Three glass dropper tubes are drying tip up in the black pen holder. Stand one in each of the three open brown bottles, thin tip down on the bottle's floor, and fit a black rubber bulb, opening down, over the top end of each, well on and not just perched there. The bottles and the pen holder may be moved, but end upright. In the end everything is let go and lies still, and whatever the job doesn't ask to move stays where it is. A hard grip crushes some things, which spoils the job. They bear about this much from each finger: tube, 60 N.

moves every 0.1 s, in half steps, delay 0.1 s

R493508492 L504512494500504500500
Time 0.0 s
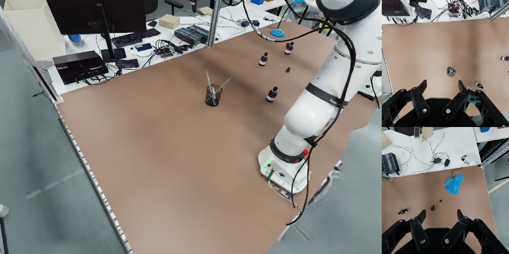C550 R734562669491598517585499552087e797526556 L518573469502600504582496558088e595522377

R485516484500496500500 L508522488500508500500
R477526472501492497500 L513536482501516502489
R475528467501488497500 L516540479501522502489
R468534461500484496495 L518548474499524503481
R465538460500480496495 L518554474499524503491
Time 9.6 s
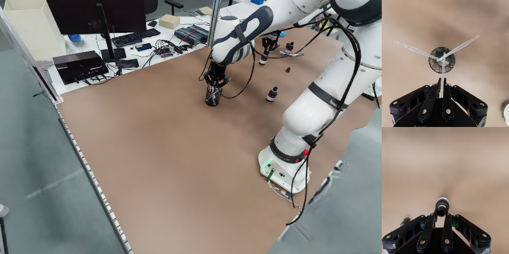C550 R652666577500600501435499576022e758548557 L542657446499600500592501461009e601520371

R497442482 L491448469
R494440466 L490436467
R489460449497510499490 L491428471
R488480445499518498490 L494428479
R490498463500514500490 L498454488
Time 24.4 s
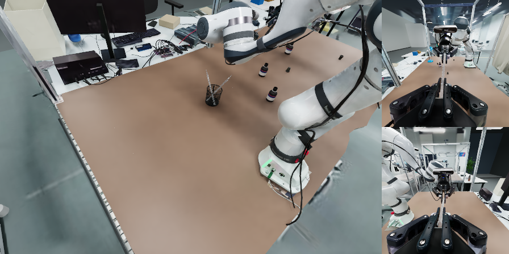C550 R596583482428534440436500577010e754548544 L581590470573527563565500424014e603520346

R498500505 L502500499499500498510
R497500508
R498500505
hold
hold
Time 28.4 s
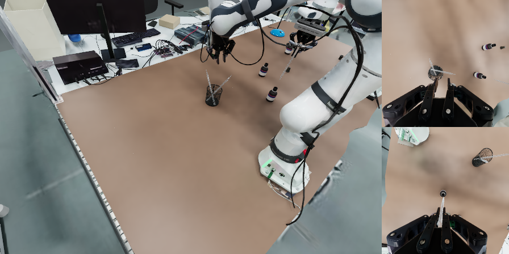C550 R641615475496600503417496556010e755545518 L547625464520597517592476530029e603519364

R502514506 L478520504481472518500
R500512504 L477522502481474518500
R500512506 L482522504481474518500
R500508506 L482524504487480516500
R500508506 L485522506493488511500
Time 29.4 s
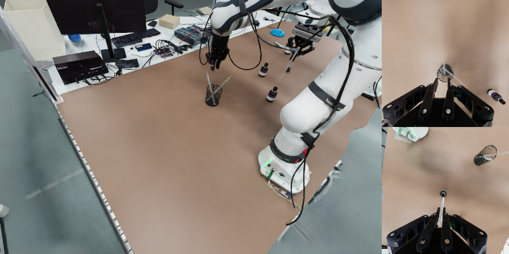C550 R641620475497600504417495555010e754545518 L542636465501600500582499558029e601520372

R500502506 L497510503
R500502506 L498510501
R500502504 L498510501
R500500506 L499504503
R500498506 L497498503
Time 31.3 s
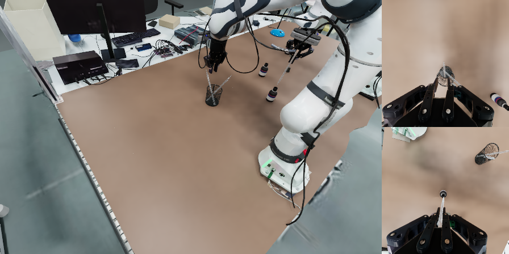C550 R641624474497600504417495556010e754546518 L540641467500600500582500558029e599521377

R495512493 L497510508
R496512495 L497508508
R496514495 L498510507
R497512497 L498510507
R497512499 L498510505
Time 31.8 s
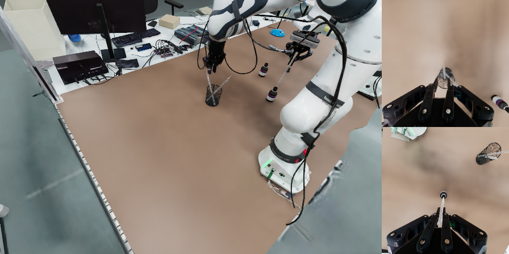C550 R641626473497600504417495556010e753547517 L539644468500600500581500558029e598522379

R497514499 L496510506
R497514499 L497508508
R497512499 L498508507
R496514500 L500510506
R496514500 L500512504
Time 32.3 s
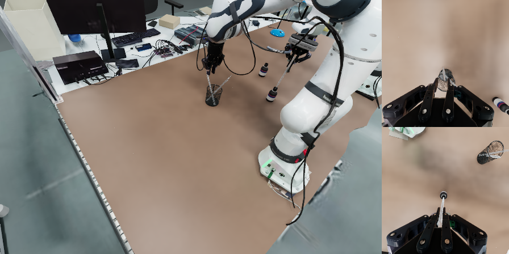C550 R641629473497600504417495556010e753547517 L538646470500600500581500558029e597523381

R497514499 L498510505
R497512499 L498512505
R497512499 L498512505
R497512499 L500510504
R497514499 L500510504
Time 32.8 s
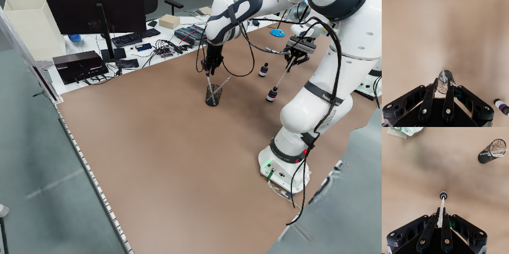C550 R641632473497600504417495556010e752548518 L538649470500600500581500558029e596524383

R497514499 L499510503
R496514500 L501512502500502500500
R496514500 L501514502
R497514499 L501512502
R497512499 L498510501
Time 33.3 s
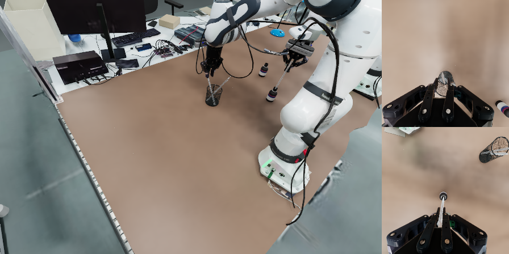C550 R641635473497600504417495556010e752548518 L537652471500600500582500557029e595525385

R497514499 L498512501
R498514501 L500512500
R497512499 L500512500
R497512499 L500512500
R497514499 L502512499
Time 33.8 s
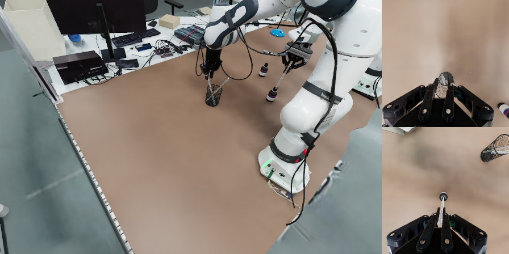C550 R641638473497600504417495556010e751549518 L537655471500600499582501557029e594525387

R497514499 L502512499
R497514499 L503512501
R497514499 L501512502
R497514499 L501512502
R496514500 L500512500
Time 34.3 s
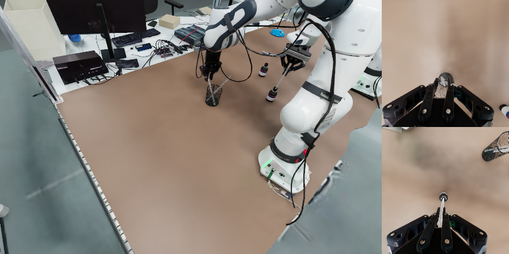C550 R641642473497600504417495556010e751549518 L537658471499600499582501557029e593526388

R497512499 L502512499
R497512499 L502512499
R497514499 L502506499
R497514499
R497514499
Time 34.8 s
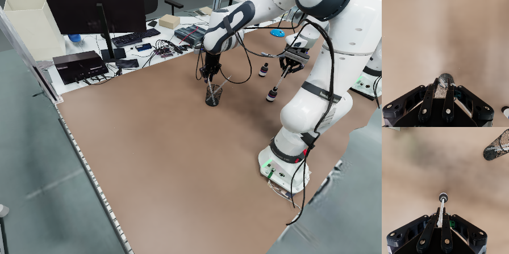C550 R641645473497600504417495556010e750550518 L537660471499600499582501557029e592527390

R497514499
R497514499
R497512499
R497512499
R497514499
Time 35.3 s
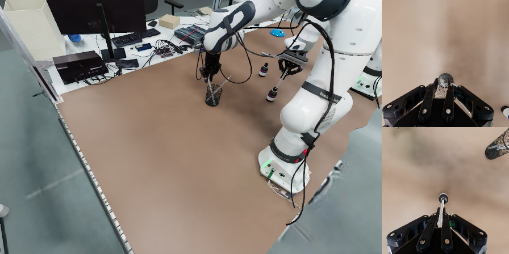C550 R641648473497600504417495556010e749551518 L537660471500600500582500557029e592527390

R497512499
R496512500
R497510499
R497516499
R497518499
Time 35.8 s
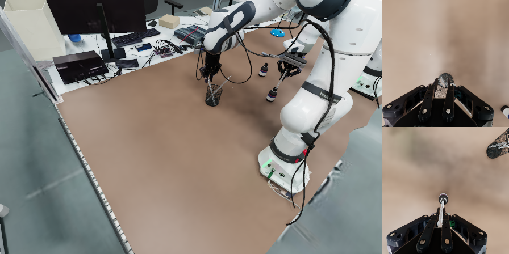C550 R641650473497600504417495556010e749552518 L537660471500600500582500557029e593527389

R500500500
hold
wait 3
R500500500500500500526 L500500500500500500471
R500500500500500500526 L500500500500500500471
R500500500500500500526 L500500500500500500475
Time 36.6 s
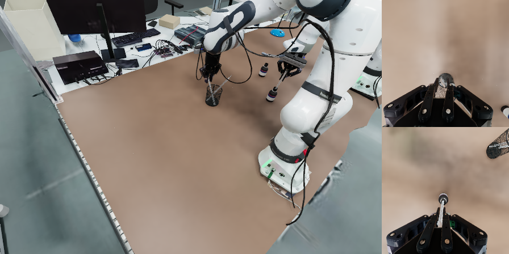C550 R641650473497600504417495556015e749552518 L537660471500600500582500557021e593527389

R499500498500500500516 L500500500500500500485
R500500500500500500506 L500500500500500500492
L500500500500500500492
L500500500500500500492
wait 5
R499486498 L496488506
R499474498 L492478514
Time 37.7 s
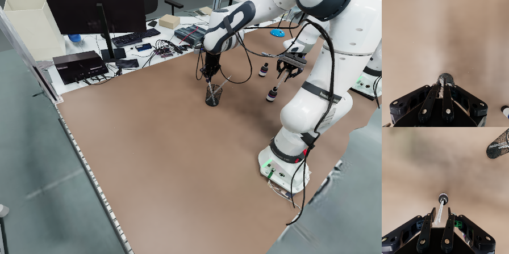C550 R641650473497600504417495556036e749551518 L537660471500600500582500557009e593527389

R502452499 L485460523
R504444500 L482452526
R505428507 L478434527
R503418514497500499500 L478420527
R503410525491498504500 L482408522
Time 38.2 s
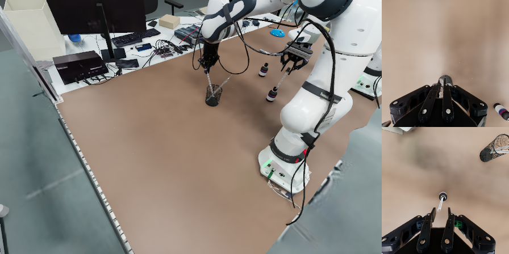C550 R641636474496600505418494556036e753547519 L533647477500600501582500557009e593526388

R504414528487498505500 L487408516
R506420532481498507500 L497418510500498500492
R504422528478496510500 L502424510500494500492
R504420533476496511500 L510432509505488496492
R506422534478498510500 L514434510508482493492
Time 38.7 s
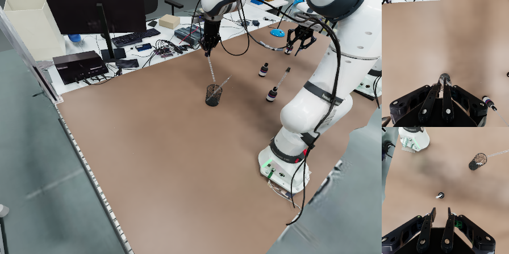C550 R640613482489599490417496556036e762537525 L532625481501600502580498560009e596524383

R505424535478498510500 L518436508514476491492
R503428537479496512500 L518434508515470488492
R505434547478496510500 L522434509514468486492
R505436552478496510500 L524438506513468484492
R505450552478496510500 L526438512515468484492
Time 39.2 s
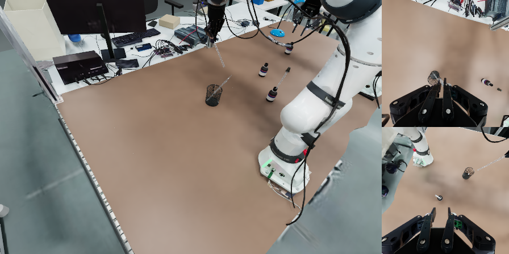C550 R641593493479594472416498555036e774529531 L537607484509598516562482577009e599521376

R504458550479498512500 L528438511515468484492
R503470548481498512500 L533442509513468482492
R503474548481496512500 L540446510512470481492
R504480550478496510500 L547452516512470481492
R503484554478498510500 L549458518511470479492
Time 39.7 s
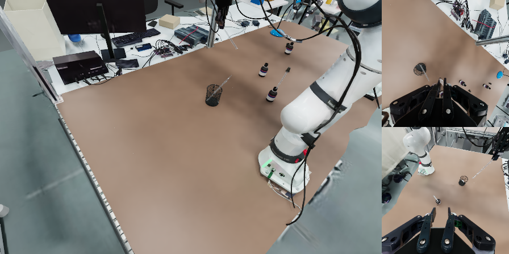C550 R641584507471585455415499553036e781526535 L546591487518593532533463587009e603519367

R504490556481498512500 L556464519511470479492
R503494554481496512500 L559470520510470477492
R505498552481496512500 L562478522510472477492
R503498554481498512500 L564484523510472475492
R503498552481498512500 L564490523510472475492
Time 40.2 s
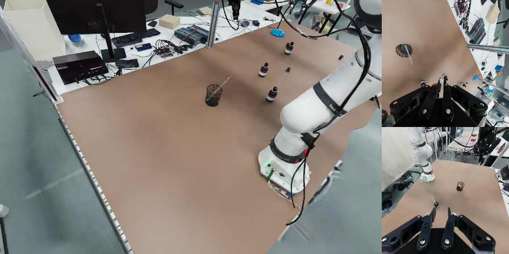C550 R642583522464573441415500552036e784525539 L561582492527584547499451587009e608519360

R502498551481496512500 L566492522510474475492
R500500551481496512500 L566498522509474473492
R498500552483498511500 L564502523506474472492
R499500549483498511500 L565506525506476472492
R499500549483498511500 L567506524508476469492
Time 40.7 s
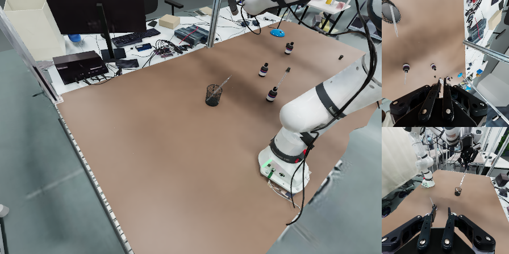C550 R643583536459559430414501551036e783527545 L579581498534572560466449579009e612519353

R499504549481498512500 L564514523508476469492
R499504549483498511500 L563518521506478470492
R500506545483498511500 L564524523505480468492
R500506545485498510500 L560526522506480466492
R497510542486498509500 L553538521506482466492
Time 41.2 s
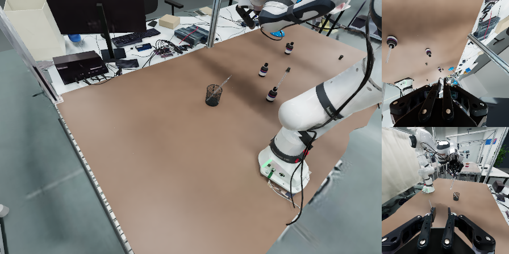C550 R643586549455544422413501550036e781531554 L596585504541557571437460567009e614519351

R497512542488498509500 L551544521505484468492
R492512529490498508500 L544552520504484466492
R491514521493498505500 L539554517504484466492
R485512501 L534558515506486466492
R486508490 L532558518506488466492
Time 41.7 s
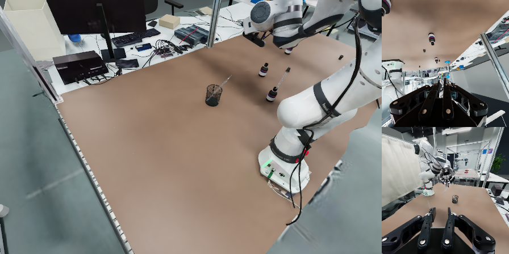C550 R642590557454535418413501549036e777535561 L608597508545540580419482555009e612519357

R487506483 L531554520504492471492
R489504489 L529546521503494480492
R493502494 L522526518501496487492
R493500494 L519514521502498493492
R493500494 L519506523500500496492
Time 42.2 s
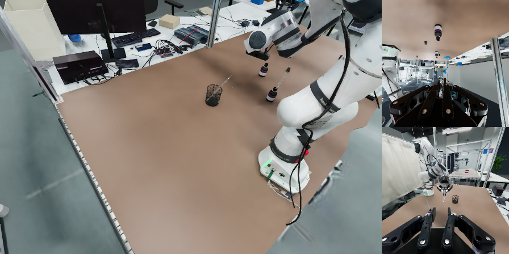C550 R640592554455535418413501549036e776536561 L615608512547529584413498549009e610519367

R493502494 L518506525
R494500496 L512504521
R495500498 L507498519
R495500498 L506496517
R495500498 L508498514
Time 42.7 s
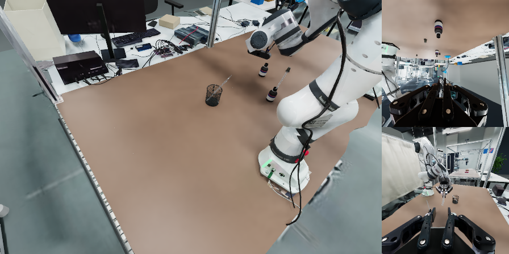C550 R640592553455535418413501549036e776536560 L619608516547527584413499549009e610520371

R494500496 L507498512
R494498496 L508498514
R495498498 L508498514
L504500509
L500502504
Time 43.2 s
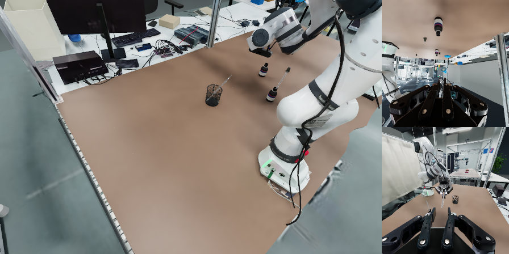C550 R639592552455535418413501549036e775536560 L620607519547527584413499549009e610520373

hold
hold
hold
hold
hold
hold
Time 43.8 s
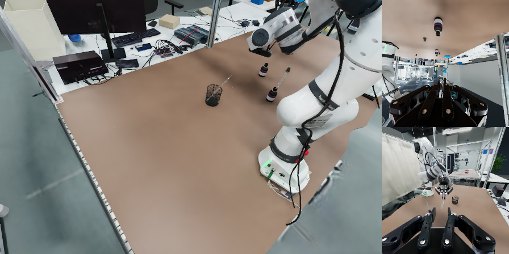C550 R639592552454535418413501549036e775536560 L620608519547528584413499549009e610520373

hold
R496506491
R494510483
R488516473499502503500
R486516469
R483518461
R481516462
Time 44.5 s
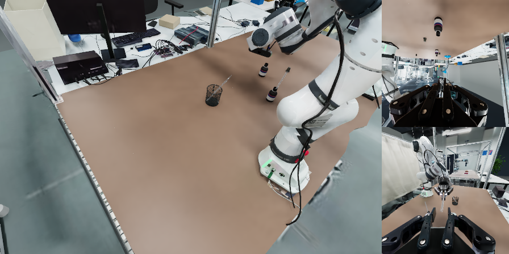C550 R636595548453534418413500549036e774536559 L620608519547528584413499549009e610520373

R486510475
R489510483
R492508484
R488508479
R489506483
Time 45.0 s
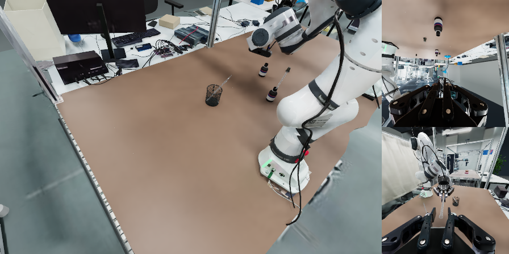C550 R632598540454534418413500549036e772537558 L620608519547528584413499549009e610520373

R494504489
R494504489
R495504491
R494502489
R494502489
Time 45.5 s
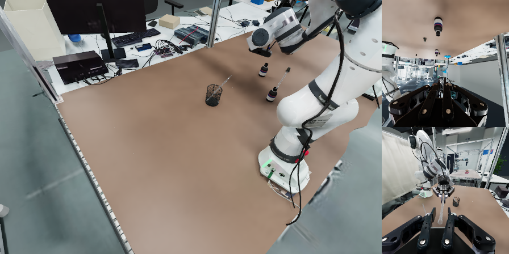C550 R631599537453534418413500549036e771538558 L620608519547528584413499549009e610520373

R495502491
R499502496
hold
R501500502500500500464
R502500499500500500464
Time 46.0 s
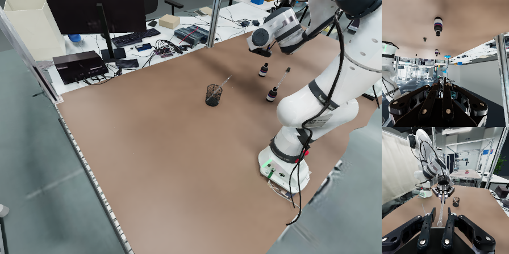C550 R630600536453534418413500550035e770538558 L620608519547528584413499549009e610520373

R502500499500500500467
R502500499500500500477
R500500500500500500488
R500500500500500500490
R500500500500500500490
